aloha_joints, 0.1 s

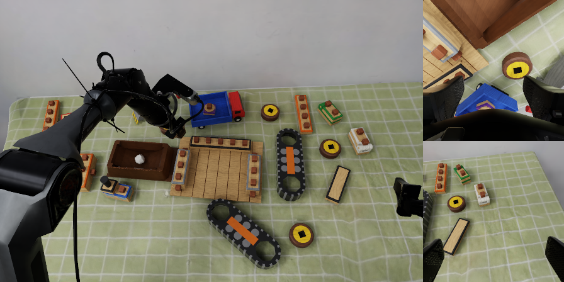R joints -32 43 -28 33 34 -40, 234 -352 204, 77 -9 -64, -11 -99 0, 100. L joints -12 123 -98 -13 52 33, 472 143 74, 23 -22 -95, 66 75 -2, 77. Camera 13 -3 711, 54 5 -84, 1 -100 -5
[-0.209, 2.151, -1.702, -0.231, 0.910, 0.582, 0.77, -0.553, 0.748, -0.480, 0.578, 0.601, -0.690, 1.00]

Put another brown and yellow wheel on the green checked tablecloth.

[-0.185, 2.168, -1.726, -0.213, 0.881, 0.532, 0.78, -0.553, 0.748, -0.480, 0.578, 0.601, -0.690, 1.00]
